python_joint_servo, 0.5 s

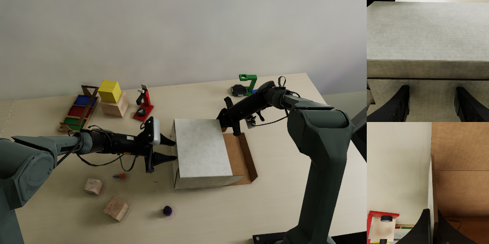R joints -6 134 -89 48 66 58, 428 -193 71, 1 69 -72, -100 0 -1, 3. L joints -22 124 -62 88 -54 -38, 323 -24 100, 2 -88 -48, -100 -1 -3, 47. Camera 4 -34 723, 57 -5 -82, -9 -100 0
right.servo_j([-0.100, 2.337, -1.549, 0.838, 1.152, 1.009])
right.gripper.move(0.003)
left.servo_j([-0.383, 2.162, -1.083, 1.530, -0.943, -0.660])
left.gripper.move(0.047)

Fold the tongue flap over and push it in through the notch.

right.servo_j([-0.092, 2.339, -1.552, 0.844, 1.159, 1.015])
right.gripper.move(0.000)
left.servo_j([-0.444, 2.220, -1.135, 1.479, -0.906, -0.656])
left.gripper.move(0.045)
